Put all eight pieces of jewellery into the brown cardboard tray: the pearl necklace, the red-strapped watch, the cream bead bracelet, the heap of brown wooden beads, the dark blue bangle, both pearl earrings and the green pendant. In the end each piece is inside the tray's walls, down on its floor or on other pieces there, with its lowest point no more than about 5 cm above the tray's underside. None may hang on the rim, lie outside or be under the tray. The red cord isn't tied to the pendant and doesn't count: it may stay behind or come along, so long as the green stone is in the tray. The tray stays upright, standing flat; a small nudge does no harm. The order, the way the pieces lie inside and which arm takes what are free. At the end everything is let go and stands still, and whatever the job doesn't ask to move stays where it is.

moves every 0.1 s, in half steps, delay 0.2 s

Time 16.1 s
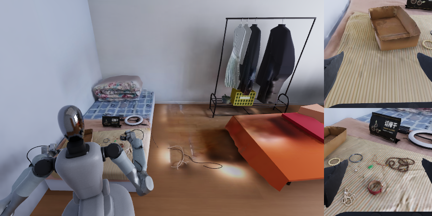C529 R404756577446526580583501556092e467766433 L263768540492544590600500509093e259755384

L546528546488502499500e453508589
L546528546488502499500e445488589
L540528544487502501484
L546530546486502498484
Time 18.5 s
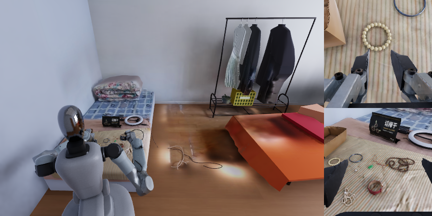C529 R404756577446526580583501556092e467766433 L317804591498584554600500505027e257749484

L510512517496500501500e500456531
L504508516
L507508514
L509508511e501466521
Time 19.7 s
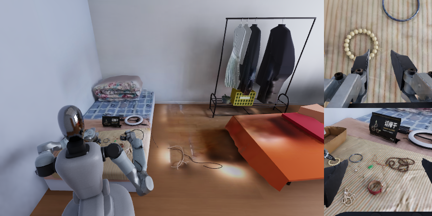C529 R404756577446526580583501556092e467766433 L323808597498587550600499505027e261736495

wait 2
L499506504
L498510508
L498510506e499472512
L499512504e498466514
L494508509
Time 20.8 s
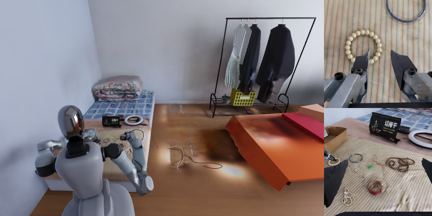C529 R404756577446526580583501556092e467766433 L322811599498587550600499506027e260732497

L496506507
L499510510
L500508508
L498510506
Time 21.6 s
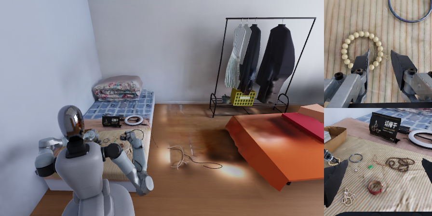C529 R404756577446526580583501556092e467766433 L321815601498587550600499506027e262728499

L502508507
L501508502
L502508501e506488508
L502508501e506486508
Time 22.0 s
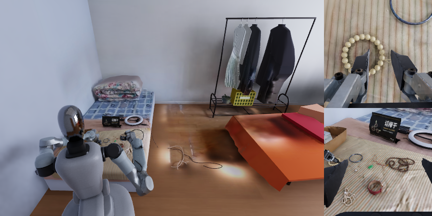C529 R404756577446526580583501556092e467766433 L321817602498587550600499506027e263727500

L501504502
L501506502
L500500500
L500500500
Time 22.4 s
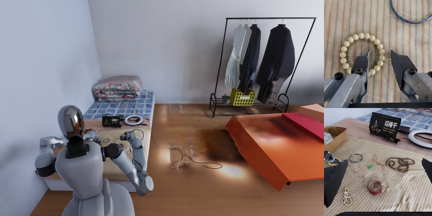C529 R404756577446526580583501556092e467766433 L321818603498587550600499506027e263726501

hold
hold
L502502501500500500482
L504504501499500502482
L504504501499500502478
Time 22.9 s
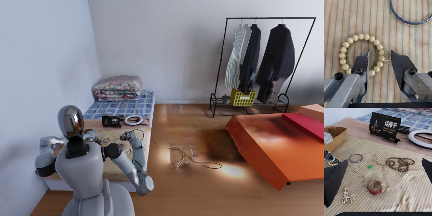C529 R404756577446526580583501556092e467766433 L321818603498587550600499506022e263726501

L502502499500500500487
L498500499500500500492
L498500499500500500492
L500500500500500500492
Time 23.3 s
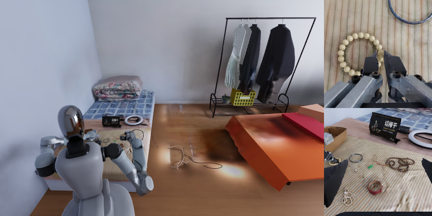C529 R404756577446526580583501556092e467766433 L322818603497587550600500506009e264726502

L501492498
L501480498
L501462502
L503450505
L501466502
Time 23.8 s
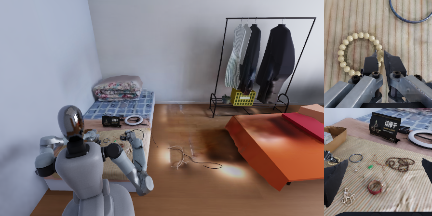C529 R404756577446526580583501556092e467766433 L322815602497587549600500506009e263724501

L501486502
hold
hold
hold
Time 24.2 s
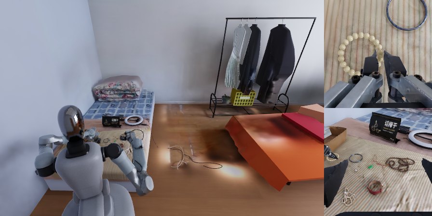C529 R404756577446526580583501556092e467766433 L322811603498587550600500506009e262722501

L500454500500496500492
L498412501500492500492
L477396510502492499492
L450414509502492499492
L429452510502492501492
L433478509500494500492
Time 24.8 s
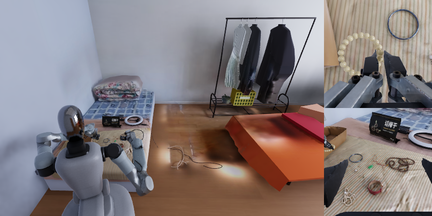C529 R404756577446526580583501556092e467766433 L318796603495587549599499511009e260716501

L436494507500494500492
L431504510500492500492
L431518510500492500492e481488485
L433522509500492500492e483488485
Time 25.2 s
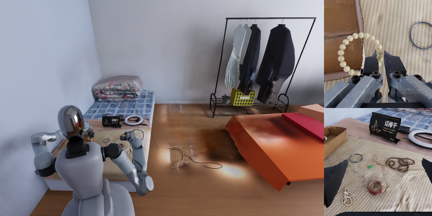C529 R404756577446526580583501556092e467766433 L304792604493587549599500516009e254713496

L443538505500494500492
L457552507
L466562501500496500492
L477538500
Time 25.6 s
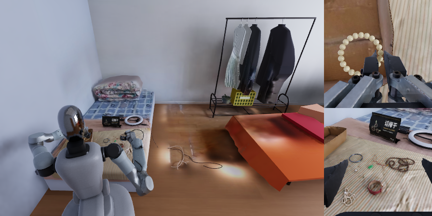C529 R404756577446526580583501556092e467766433 L292797606491587549598499519009e252712494

L487530501e503496503
L489530501e505496505
L489532501
L493526502
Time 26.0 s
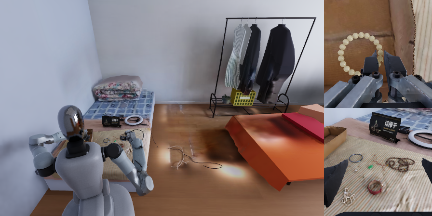C529 R404756577446526580583501556092e467766433 L288806606490587549598499521009e251715493

L496524501
L496518501
L498516501
L498516501e506492508
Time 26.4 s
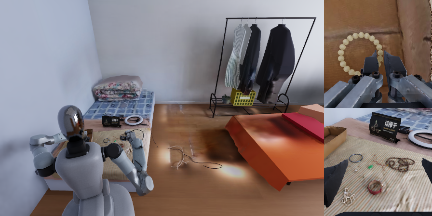C529 R404756577446526580583501556092e467766433 L287811606490587549598499521009e252716494

L498516501e506490508
L495508503
L497502503500500500514
L501498502500500500513
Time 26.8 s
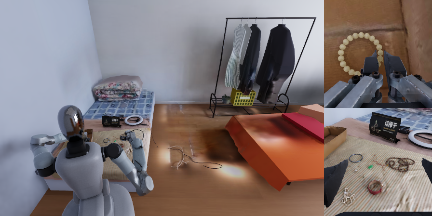C529 R404756577446526580583501556092e467766433 L286814606490587549598499521009e253716495

L501498502500500500511
hold
hold
hold
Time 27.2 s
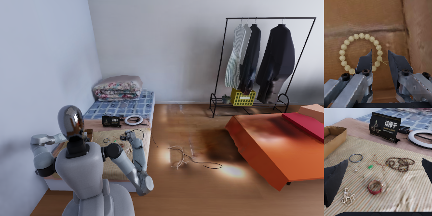C529 R404756577446526580583501556092e467766433 L286814606490587549598499521021e253715495

hold
L504456501
L508412502
L527390509504508499500
L543402510504514499500
L560442508502516501500
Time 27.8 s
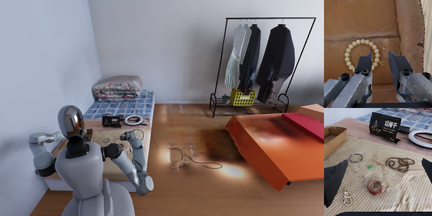C529 R404756577446526580583501556092e467766433 L288800607491587549598499520021e252710495

L569470513502514501500
L572488509500514500500
L568494510502514501500
L569498514502512501500
